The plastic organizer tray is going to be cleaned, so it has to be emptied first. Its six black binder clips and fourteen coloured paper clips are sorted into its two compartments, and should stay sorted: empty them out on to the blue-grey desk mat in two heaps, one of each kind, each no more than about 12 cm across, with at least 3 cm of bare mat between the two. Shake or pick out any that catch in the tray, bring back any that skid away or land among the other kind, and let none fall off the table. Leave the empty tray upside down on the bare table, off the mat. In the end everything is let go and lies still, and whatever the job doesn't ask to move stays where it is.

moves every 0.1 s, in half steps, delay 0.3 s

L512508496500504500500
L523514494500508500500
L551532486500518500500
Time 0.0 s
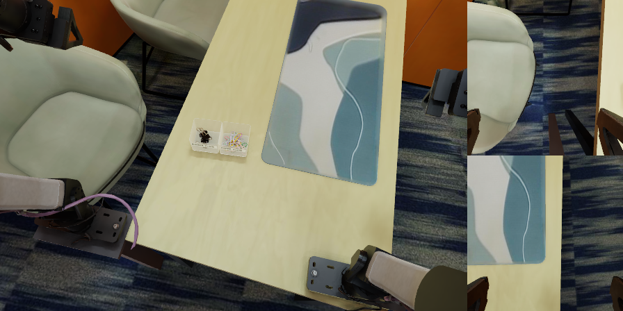C564 R594605321513589544596500472089 L419606363510589545598500479090

L576540480502526502500
L603554474504536501500
L618560476504540499500
L624568479504544499500
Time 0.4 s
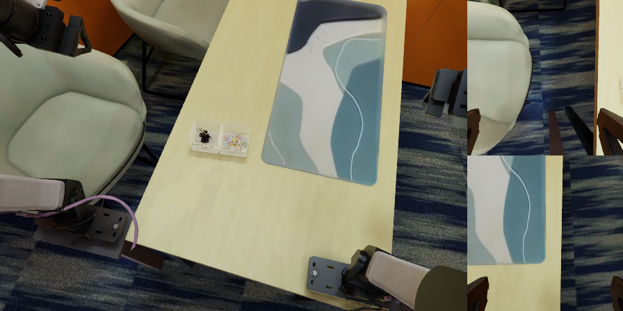C564 R594605321513589544596500472089 L425611362512590542596500472090

L627570483506546499500
L627572483508550497500
L629574485506556497500
L628578489506562497500
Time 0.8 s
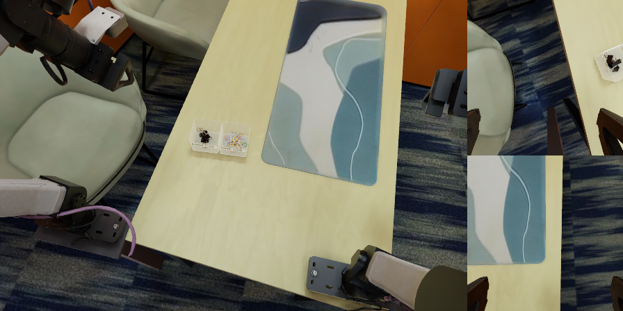C564 R594605321513589544596500472089 L442622356520591536587500450090

L628578489504570497500
L617574486503576495500
L607568486503582493500
L589560487501584494500
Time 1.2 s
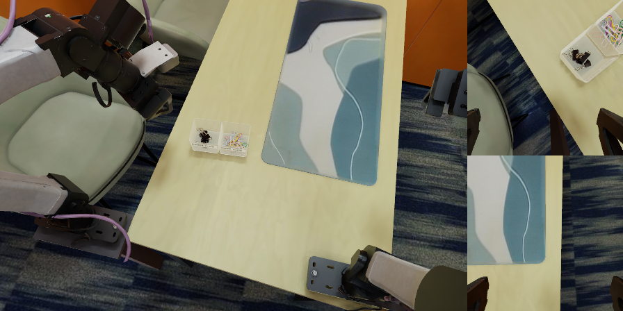C564 R594605321513589544596500472089 L462636350528592527568501426090

L577556484501588494500
L558542483499582494500
L547526487501578492500
L537506492502562490500
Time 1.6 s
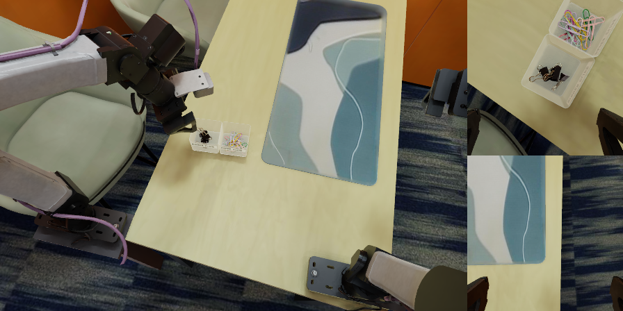C564 R594605321513589544596500472089 L478650348534593513536500407090

L525498492500546490500
L517494489499530492500
L511492490497518494500
L509492493495510495500
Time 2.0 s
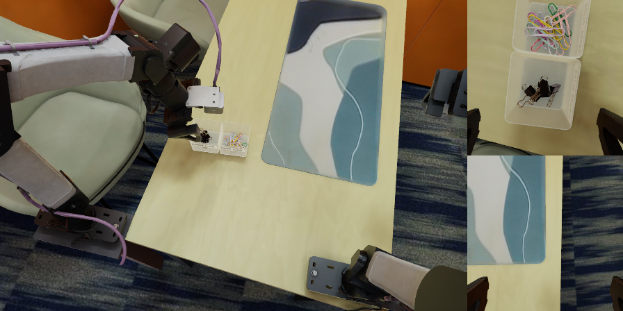C564 R594605321513589544596500472089 L484658346536593498497499400090

L507492493493506497500
L507492493493504497500
L505494493493504497500
L505494493493504497500
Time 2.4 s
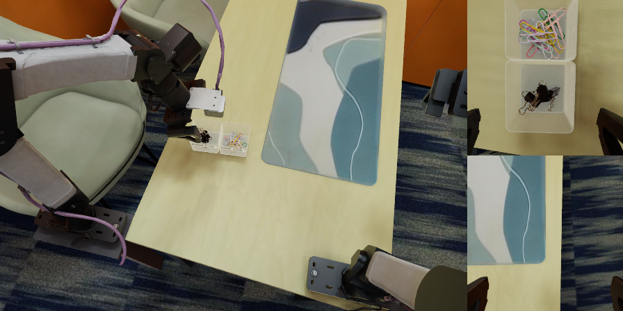C564 R594605321513589544596500472089 L485658345537593496488501401090

L505494493493502497500
L505494493493502497500
L505494493493502497500
L505494493491502497500
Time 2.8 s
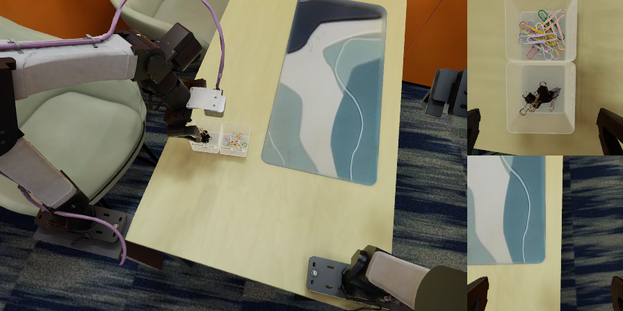C564 R594605321513589544596500472089 L485658345538593496487501401090

L505494493493502497500
L505494493493502497500
L505494493493502497500
L503494493493502497500
L511504494493502497500
L517514495494502499500
L524538498
L530556499
L526560498
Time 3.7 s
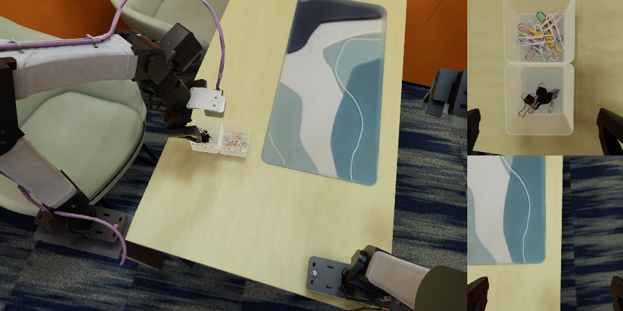C564 R594605321513589544596500472089 L486658345538592495487500401090

L515562494
L509550495
L510540497
L508526497
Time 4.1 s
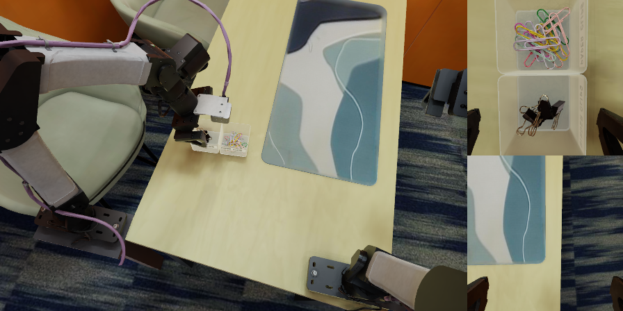C564 R594605321513589544596500472089 L488666345537593494486499401090

L505516495
L503510491496498499494
L502510490496498499494
L500510488494498501488
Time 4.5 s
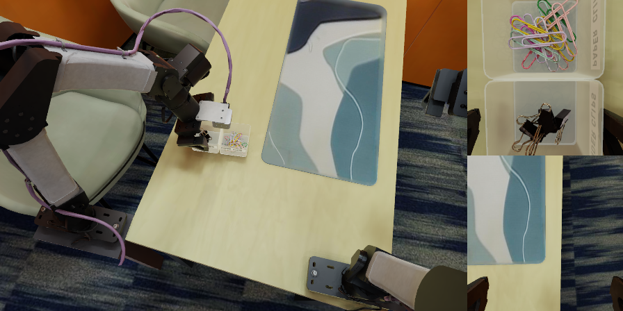C564 R594605321513589544596500472089 L489672346538592495486500401090

L498510486494500501488
L500508488494500501488
L500508488494500501488
L498508488494500501488
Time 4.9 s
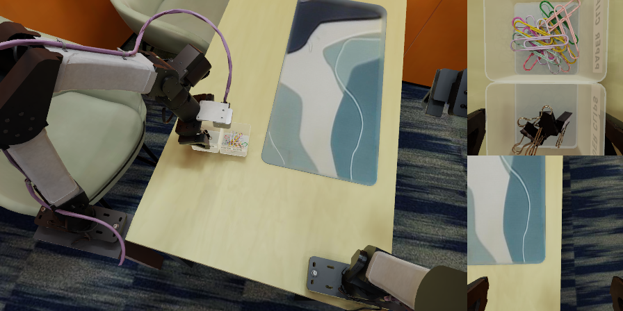C564 R594605321513589544596500472089 L489672346539592496487501401077

L498508488494500501488
L500508488494500501494
L498508488494500501494
R499506508501500504500 L500498488494500501494
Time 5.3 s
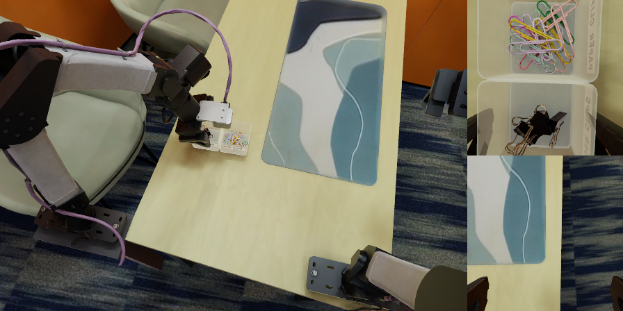C564 R594605321513589544596500472089 L489672346539592496487501401069

R498512514503500508500 L500486488494500501504
R495528535507500517500 L511456490494494501500
R494542552508502527500 L523424494494490501500
R489560576514502542500 L553394504490470500500
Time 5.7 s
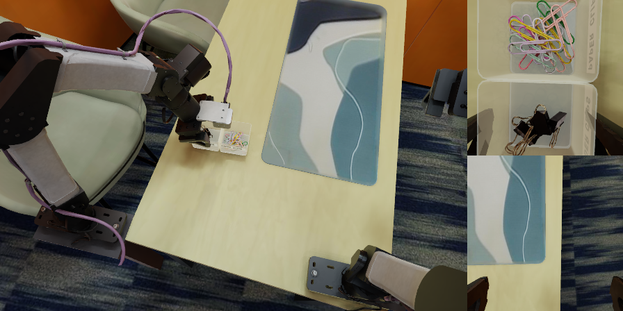C564 R594605322513589544596500472089 L489672346539592496487501401069

R486568595520504552500 L577374513484450498500
R482572608525504561500 L583386512467432497500
R479566614530504564500 L578414508449422498500
R477560615533504568500 L567454502433420496500
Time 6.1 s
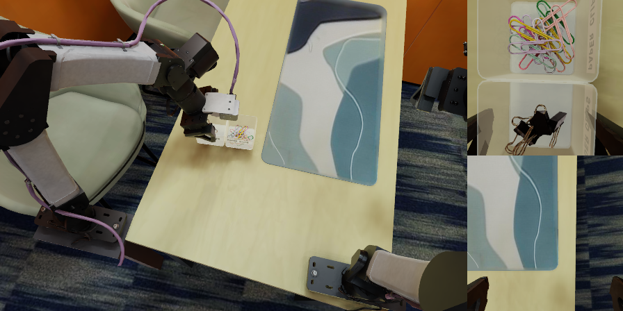C564 R593614328501590544595513471089 L495662347539592496493498400069

R474552611534504568500 L566472494424424491500
R473546605535504570500 L571470491422428481500
R475540599535504570500 L580460496425430471500
R476534593535504570500 L589456501427432460500
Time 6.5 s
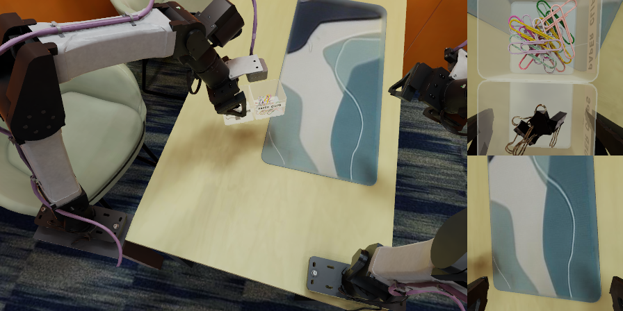C564 R591629343476582551584544470089 L509648353546589495527481405069

R475530587535504570500 L598454507432436452500
R475522577534502568500 L605458514435440443500
R478514570534502564500 L606466516438444437500
R481504560533500556500 L606470520441450432500
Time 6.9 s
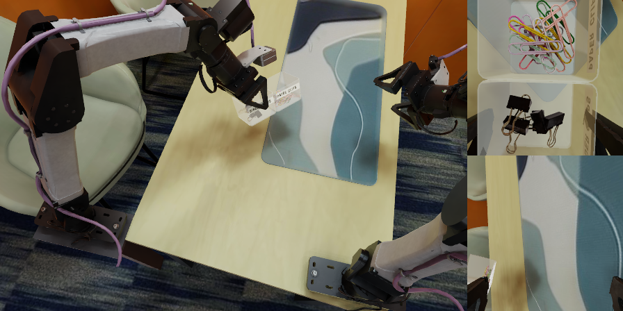C564 R588641356453564561563573472089 L520645353559580485552449432069

R481496551532500550500 L611464526448456427500
R484488541529498544500 L615458525456466422500
R483486535528498538500 L617454523461474419500
R480486531525496535500 L615468523465484416500
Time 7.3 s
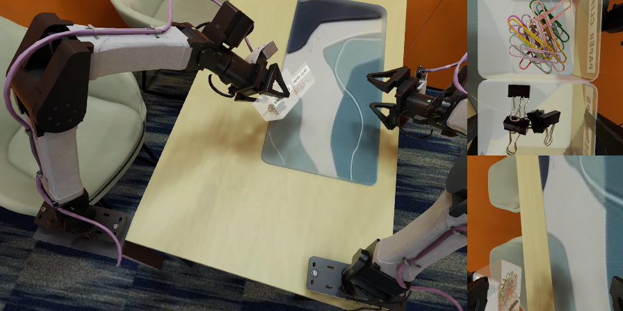C564 R585649365441541570536591478089 L531645356580559487553421469069

R480486525523496533500 L613478523467490414500
R481486521523496531500 L590498517479496430500
R482484517522496527500 L569496512492500445500
R482480513519496521500 L541466506504500457500
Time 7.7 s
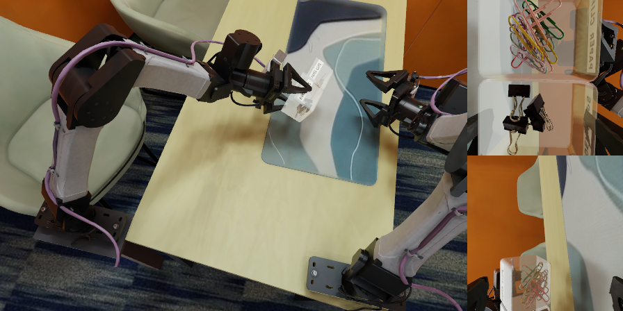C564 R584652370437522574516598485089 L548651360595530492530405496069

R483478507519496517500 L527448504511500464500
R486476502516496510500 L516442502514500472500
R490482498511496504500 L514450500513502478500
R490486498508496501500 L512462500509502482500
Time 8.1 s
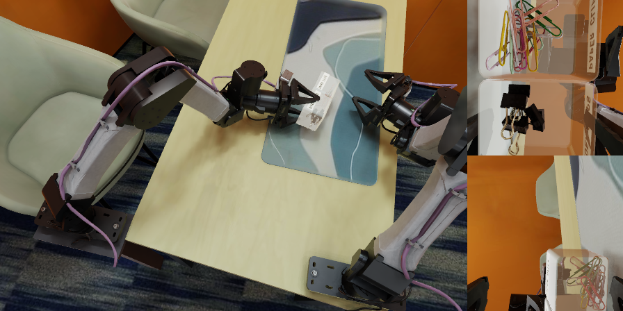C564 R583654373435508576501600490089 L556662362599513493514401508069

R490492498506496499500 L510468499508502485500
R491498497 L510472497508502487500
R491500497 L508474497506502487500
R491500497 L510474497508502487500
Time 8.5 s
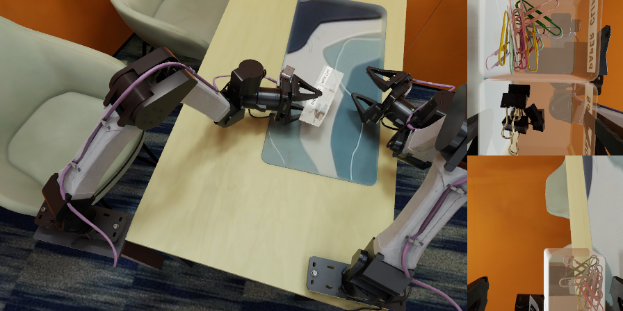C564 R583651373435502576497600494089 L557658363599507493508400506069

R491502497 L510474497508502489500
R491502497 L510474497508502489500
R492502499 L508474497506502489500
R492502499 L508474497506502489500
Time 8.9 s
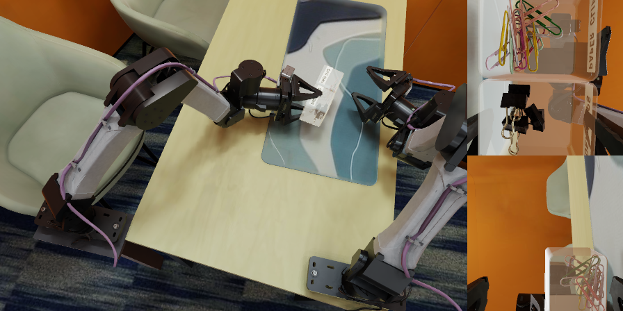C564 R582651373435502576497600495089 L557658363600507493507400506069

R492502499 L510474497508502489500
R492502499 L508474497508502489500
R492502499 L508474497508502489500
R492502499 L510474497508502489500
R496502499 L508474497508502489500
L510474497508502489500
L508474497508502489500
L508474497508502489500
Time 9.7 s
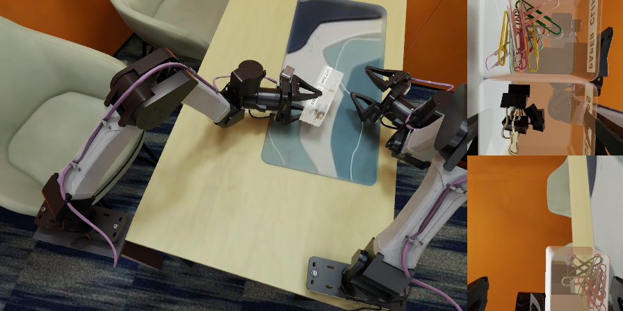C564 R582651373434502575498600496089 L557659363600507493507400506069

R490514501 L510472497508502489490
R482526503 L510472497508502489490
R459540512 L510474497508502489490
R442548521 L508474497508502489490
R430538531 L508474497508502489490
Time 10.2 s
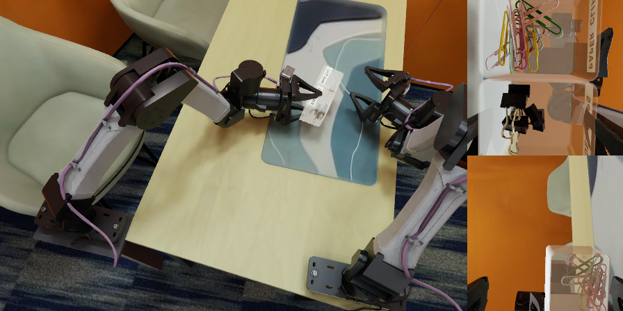C564 R581651373433501574498600497089 L557659363600507493507400506069

R429528539502506500500 L510472497508502489490
R447508538504510499500 L510474497508502489490
R465498538506510499500 L508474497508502489490
R488496530504510499500 L508472497508502489490
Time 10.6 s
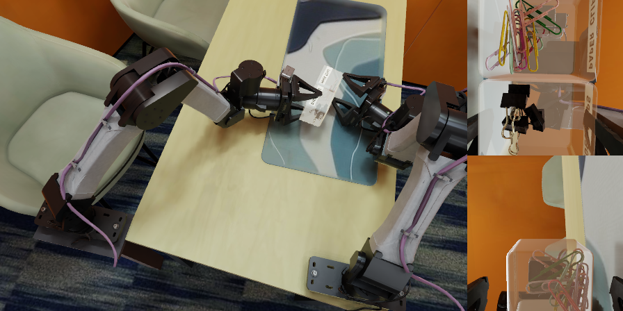C564 R569660375430503572498600494089 L557659363600507493507400506069

R506494523504510499500 L510472497508502489490
R511496517502510500460 L508474497508502489490
R512496512502508500460 L508474497508502489490
R510498511500506500460 L510470497510502486490
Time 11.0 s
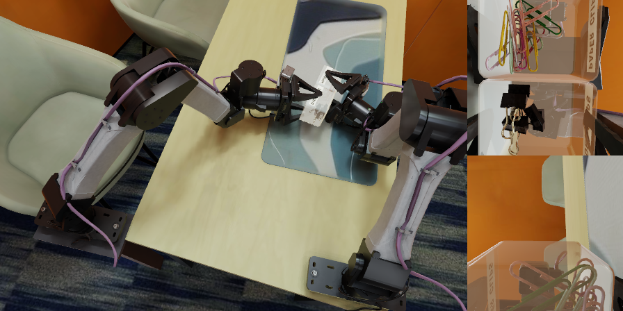C564 R561661379431502572498600495089 L557659363600507493507400506069

R510498511498506500460 L510466497510502486490
R510500511498506500460 L510466497510502486490
R510500511498506500460 L510466497510502486490
R510500511500506500490 L510466497510502486522
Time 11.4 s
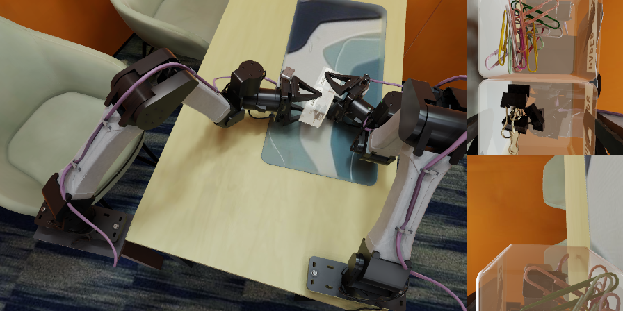C564 R562660379431501573498600496068 L557659362599507493508401507069

R510500511498506500490 L510466497510502486522
R509498509 L508470497508502489515
R507498509 L503486495505500493500
R507498509 L503486495503500495500
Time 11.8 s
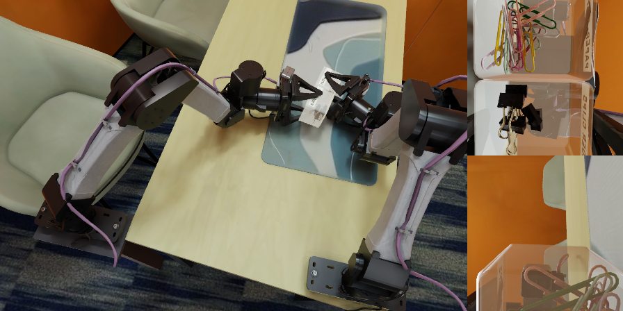C564 R562660380432501573498600496068 L558658363600506493506400506082

R507498509 L503486495503500495500
R507498509 L492486503503500495500
R507498509 L481486509503500495500
R519496503 L447482526503502495500
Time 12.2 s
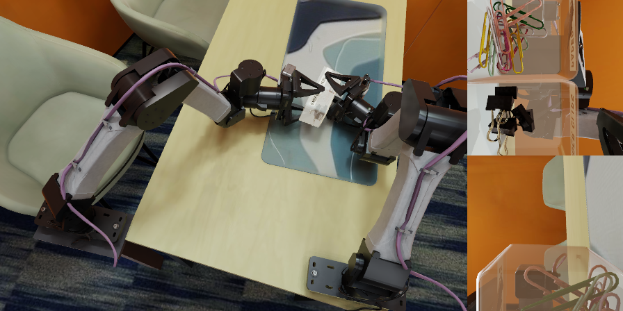C564 R562660380432501573498600496068 L558657363600504493504400504090

R530496497 L417476541503502495500
R551492488499504494490 L388464559510500511500
R568484480501502492490 L377444569518498526500
R567478478498500484490 L393428557528502536500
R555466477496496476490 L409436538529506546500
R520482487493494465490 L414470523525506557500
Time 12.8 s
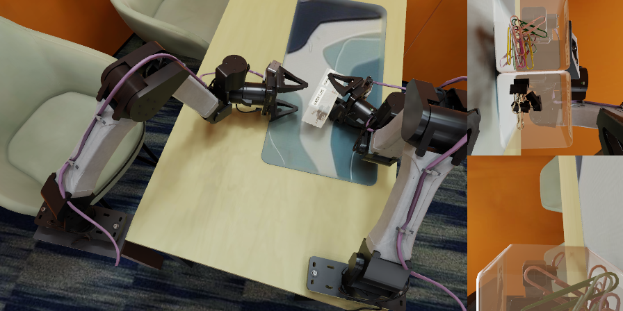C564 R566662379434504575497600493068 L546657369600506493507400503090

R497510492486492458490 L414498519518506564500
R483538496477492453490 L406500518512504563500
R482548501472494452490 L395490526509500559500
R482536501474496447490 L404488519503500546500
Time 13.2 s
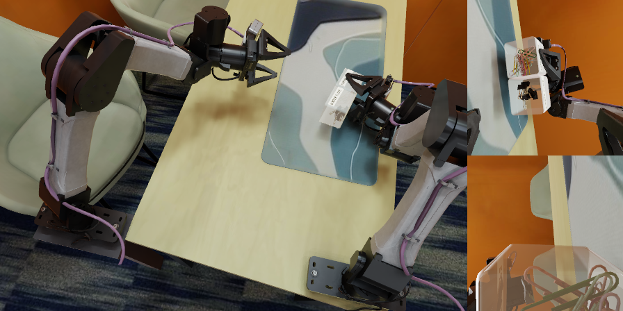C564 R575660378436514576508599489068 L534641379597522497521404483090

R486522502476496445490 L420492504499500533500
R488510504475496441490 L445506486493502523500
R488514504470498438490 L462512479491502518500
R488516498466498436490 L473504484494500513500
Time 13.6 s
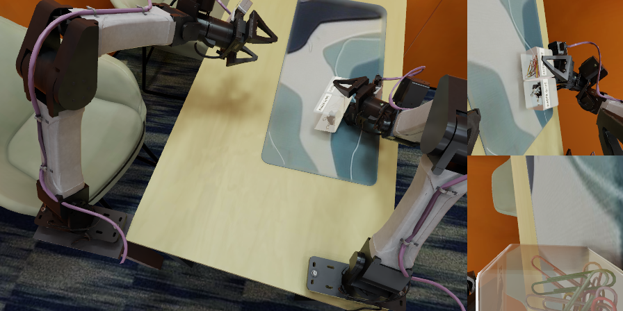C564 R572668378440538570530592475068 L523636386591542500540412475090

R487520494462500437490 L478494491495498509500
R491524491462500435490 L481490493497498507500
R492526489462500433490 L481488495497498505500
R490530487462500433490 L481488495499498504500
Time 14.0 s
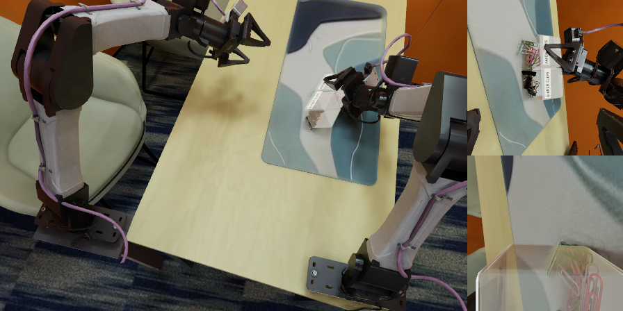C564 R569668381451559564551579467068 L520638385588547497545414476090

R492534487460500433490 L481488495499498504500
R494540487458502436490 L483488494497498505500
R498544486456504436490 L481488495497496505500
R498546484458504440490 L481488495497496505500
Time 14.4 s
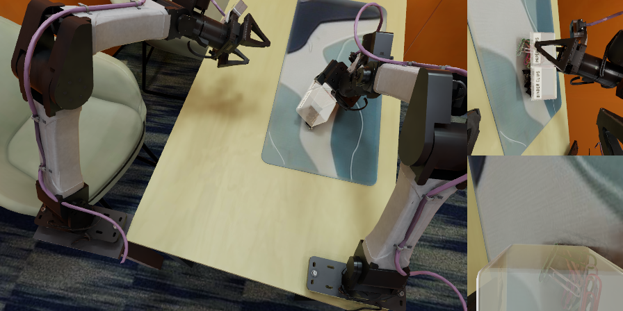C564 R565669383476582552575550456068 L519638385588548497546414476090

R500546484461504441490 L483488494497496505500
R503544479467504454490 L483488494497496505500
R505542479472504464490 L481488497497496505500
R503540465479504479490 L481488495497496505500
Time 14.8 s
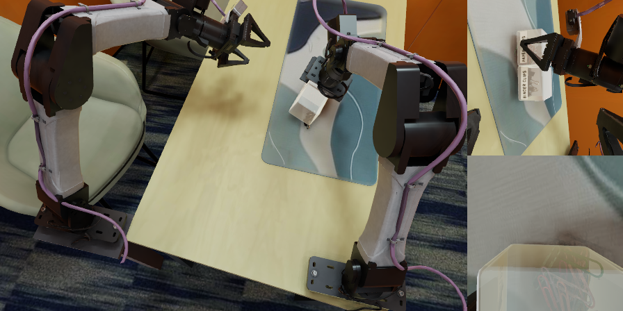C564 R562671385502593537586517451068 L519638385588548497546415476090

R497536454484504488490 L483488494497496505500
R491536439485506494490 L481488495497496505500
R483536426486506498490 L481488495497496505500
R478536420484506500490 L483488494497498505500
